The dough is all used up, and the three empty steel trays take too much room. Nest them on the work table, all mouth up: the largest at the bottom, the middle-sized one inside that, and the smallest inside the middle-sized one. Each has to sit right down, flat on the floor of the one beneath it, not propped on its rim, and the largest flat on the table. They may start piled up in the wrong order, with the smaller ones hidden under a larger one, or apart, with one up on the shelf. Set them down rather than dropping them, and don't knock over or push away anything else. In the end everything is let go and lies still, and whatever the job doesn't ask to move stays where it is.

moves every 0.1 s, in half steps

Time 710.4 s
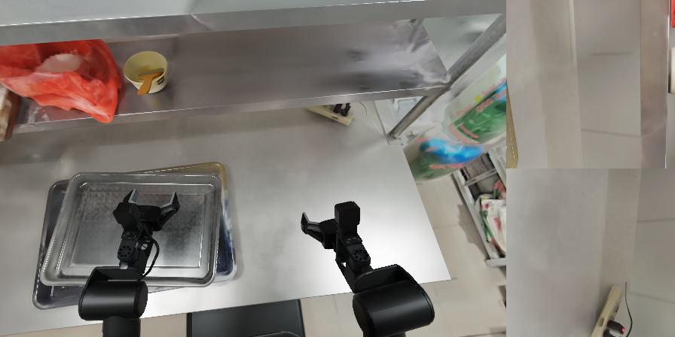C567 R546682299487559579598496520107e567675186 L429684315507529595600499493107e427678179

R478504499495502503500 L473504494492502497500
R458508496493502505500 L447508487482502496500
R441504500493502509500 L425502485480500497500e439492516
R440508498491502509500 L425500487480502495500e431488519
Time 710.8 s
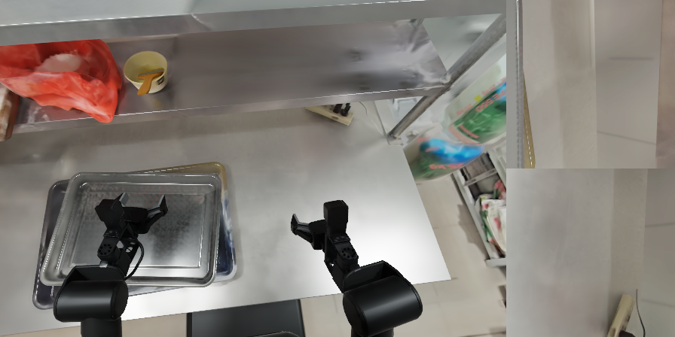C567 R538684298486563576598501518107e560677190 L420687312511541591599493491107e420677181

R435506501491502509500e462512529 L419504487480500497500
R456504500493502507500 L445500492488500498500
R467508501493504505500 L447502491486500496500
R454510500489504507500 L437508485481502493500
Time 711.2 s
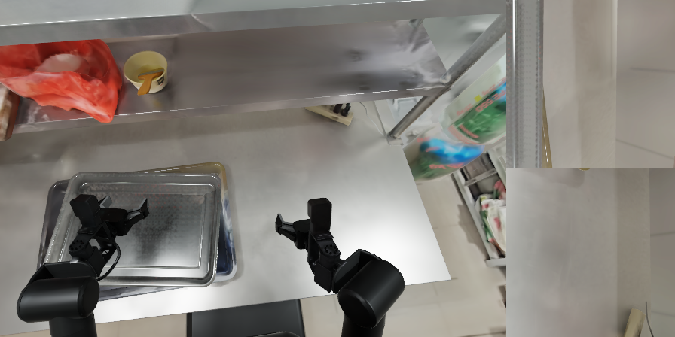C567 R527685297484567573599507516107e555679194 L408688309514552584599488490107e412675185

R438512497489502509500e473506533 L421502487480500495500e440480528
R463510503493504505500 L445500492486500498500e453482520
R452508499493502509500 L443502492486500498500
R446510498489502509500 L437508485480502495500
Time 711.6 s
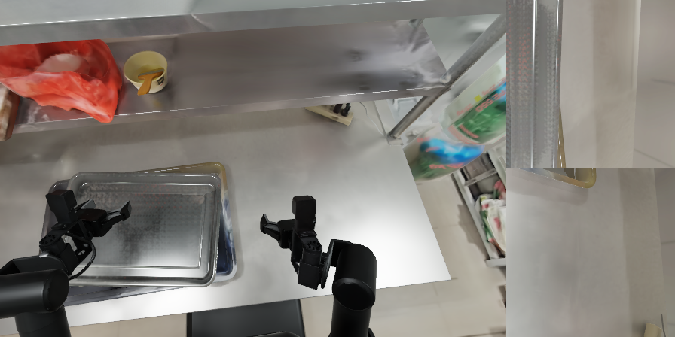C567 R518687297482570569598513512107e552679198 L397690307518562577598484491107e402672190

R438514497489502509500 L421506485478500495500
R458508500493502505500 L447502492486500496500
R454508496493500507482e504502515 L447502492486500498482
R446510498491502509482e503502519 L439508485480502495482e436452513
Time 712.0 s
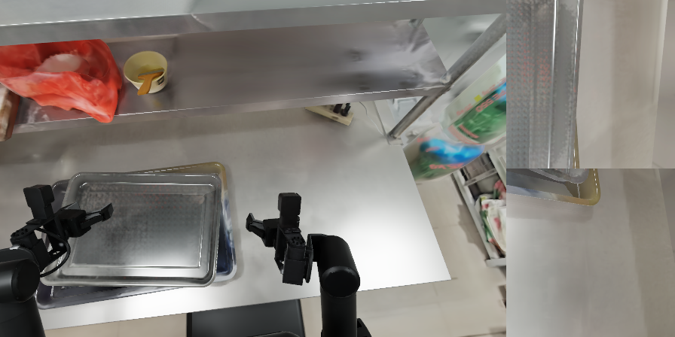C567 R508689296480574565598519509097e551680202 L385691304521570568597479492097e392665194

R436514495489500507487 L426506483478502495487e427438514
R454510498493500505500 L443506488484500496500
R452506497493502507483e502500516 L449506489484500496482
R446510496489504507483e503500523 L442510484481504493482
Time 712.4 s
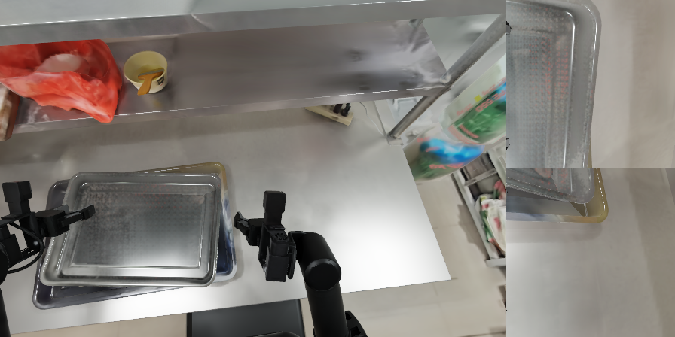C567 R497691296477577560597524505079e549680205 L373692301525577558596474493079e381655197

R436514495489500507488 L426508483478502495488
R456508498493500505500 L449508489484500498500
R458506496493502505482e501500518 L451508489484502498483e460434515
R454508498493502507483e505500523 L447510487482502496483e457424520
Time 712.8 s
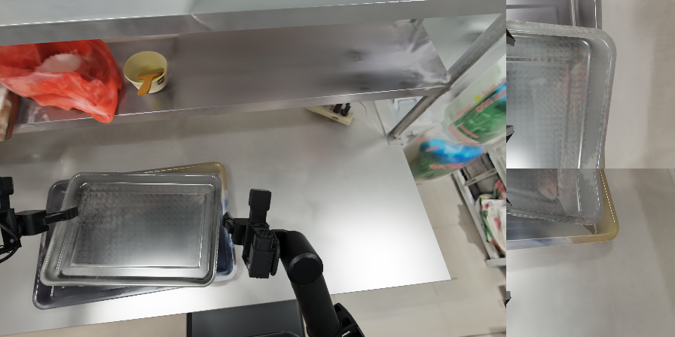C567 R488693295475579556596529502066e548680208 L364694299529582549595470494067e373644201

R454510496493500505489 L438508483482500497488
R462508497493500505500 L457508488484502496500
R470504500495500503500e509500521 L465506491490500499500
R480504501498502502491e521500525 L473504494492500499490
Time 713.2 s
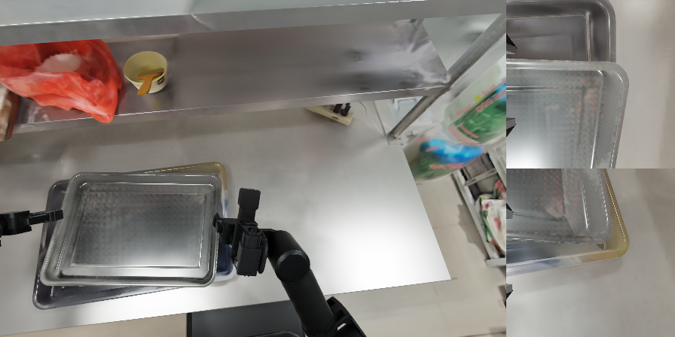C567 R480694294472580552595533500054e547680212 L353695296531586540594467497054e368633206

R484504500498500502491 L478504495492500499490
R484504498498500502494 L480502497494500499494
R488502500e519498523 L484500498
R488502500498500502500e530498530 L484500496496500501500
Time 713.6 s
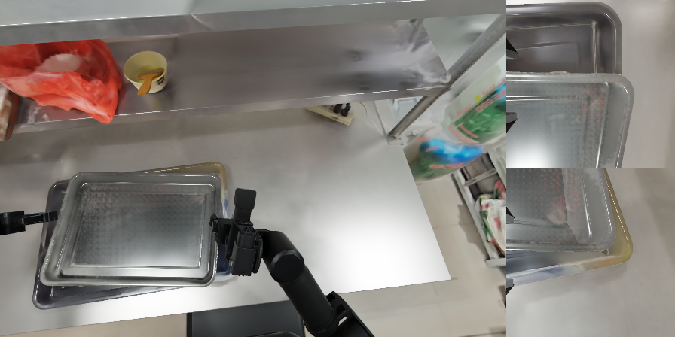C567 R477695294471581551594534499047e550680215 L350696295532587537594466498046e367631209

R492504501 L484502496494500499500
R492502501 L486502496
R492502501498500500500e519496525 L486502498496500499500
R494500501e521496525 L490500499e497486508
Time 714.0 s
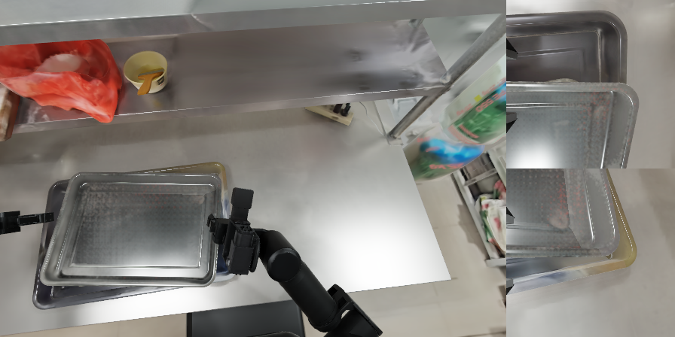C567 R475695294471581550594535499047e553679218 L347696295533588534594465499046e367630211

L496498501e496490501
L496500497
hold
hold
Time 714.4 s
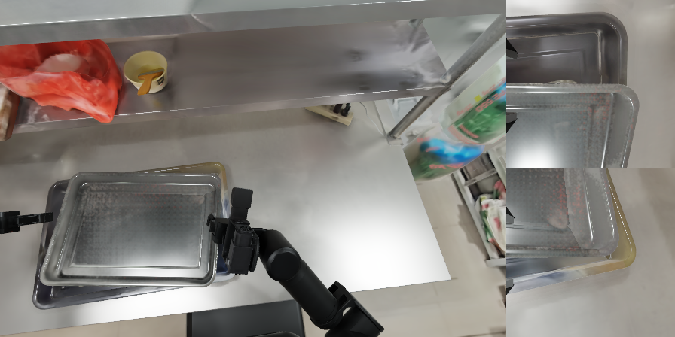C567 R475695294471581550594534499047e554679219 L347696294533588533594465499046e367629211

hold
hold
R495518495 L507514493
R488534488 L516530486
R488542488e522498503 L518538486
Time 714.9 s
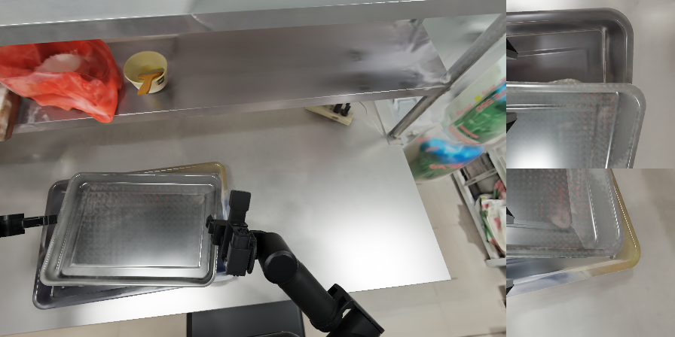C567 R473699293471581550594535499047e554679219 L349700293532588534594466499046e367630209

R489536492e526496516 L515536492
R492528499 L512530498
R492518499 L508522499
R494516499 L506518499
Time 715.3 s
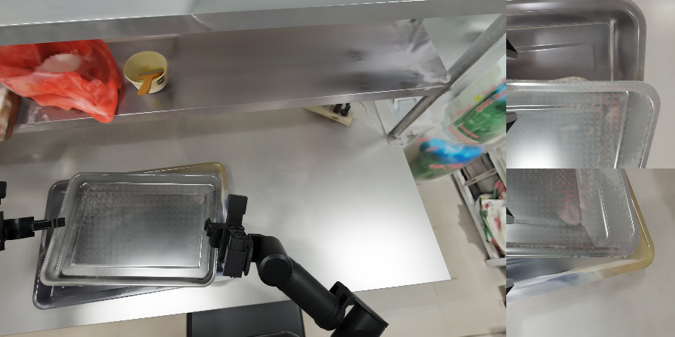C567 R472705293471581550594534499047e557678221 L351705293533588533594466499046e368632209

R494514499e516496516 L504516499
R494512499e519494521 L506514499
R496512501 L504514499
R494512499 L506514499
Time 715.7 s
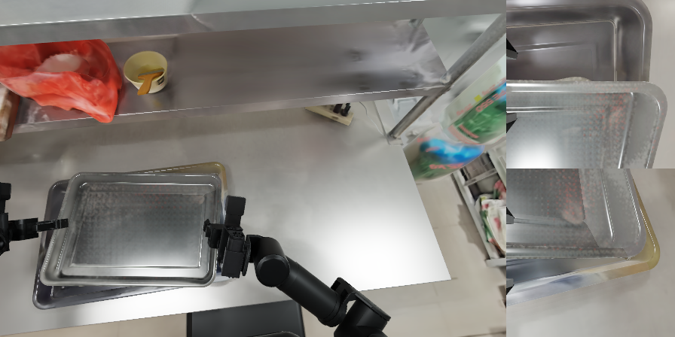C567 R471707293471581550594534499047e559678223 L352707292533588533594466499046e368634208

R496512499 L506514499
R498508500e510496514 L504510501
R498502500500500500460e512496514 L502504500500500500460
R500500502502498500460 L500502500500500500460
